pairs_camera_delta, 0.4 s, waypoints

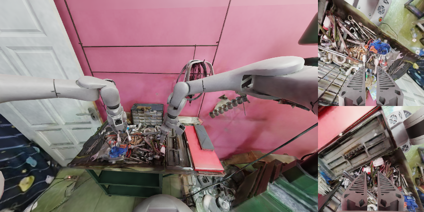R 34 241 646, -17 78 60, -55 43 -72, 39. L -262 172 618, -13 72 68, -87 25 -43, 42. Base. Camera 649, 0 -86 -50

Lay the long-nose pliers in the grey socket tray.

R: position x=-1 y=+3 z=-1 rotation rx=-0.2 ry=-0.2 rz=-0.4 grip=-1 | L: position x=+0 y=+0 z=+0 grip=-1 | base forward=+0 left=+0 turn_left=+0.0
